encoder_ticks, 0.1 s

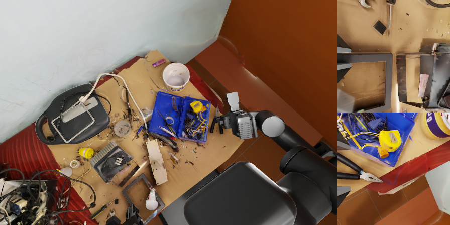R joints 32 -33 -11 -135 -93 53 -70, 281 -306 137, 41 -15 -90, -33 -95 0, 55. L joints 18 78 -70 -119 73 -30 30, 161 289 33, 57 -18 -80, 6 -96 26, 17. Camera 204 56 1033, 25 -17 -95, -55 -84 0
2409,1672,1926,511,984,2646,1247,55,2256,2937,1255,696,2879,1709,2390,17

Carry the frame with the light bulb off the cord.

2409,1672,1926,511,984,2646,1247,56,2255,2927,1256,710,2880,1712,2385,0
